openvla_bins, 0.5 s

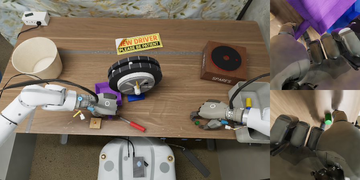R 295 155 816, -10 54 84, 64 68 -36, 29, tips -36 -153 234, -33 -191 234, -9 -152 134, 12 -153 130, 32 -156 123. L -119 107 816, -5 16 99, 97 -24 9, 15, tips -50 156 225, -51 182 227, -23 155 128, -2 156 126, 18 165 120. Camera 823, 0 -41 -91

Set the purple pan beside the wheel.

129 118 109 128 128 128 87 128 128 128 128 128 128 128 128 128 128 128 128 128 128 128 127 130 133 130 128 129 0 128 128 128 128 128 128 128 128 128 128 128 128 128 128 128
